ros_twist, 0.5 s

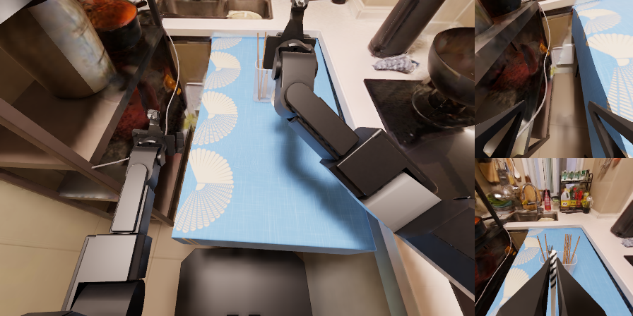R 703 -89 277, 97 -5 -23, -6 -100 -3, 9. L 609 272 26, 85 8 -52, 1 -99 -14, 99. Base. Camera 218 26 540, 50 0 -86, 0 -100 0

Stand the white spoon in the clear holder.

right_twist: {linear: {x: 0.092, y: 0.058, z: 0.117}, angular: {x: -0.08, y: -0.91, z: 0.14}}
right_gripper: {position: 0.000}
left_twist: {linear: {x: 0.000, y: 0.000, z: 0.000}, angular: {x: 0.00, y: 0.00, z: 0.00}}
left_gripper: {position: 0.099}
cmd_vel: {linear: {x: 0.000, y: 0.000}, angular: {z: 0.000}}
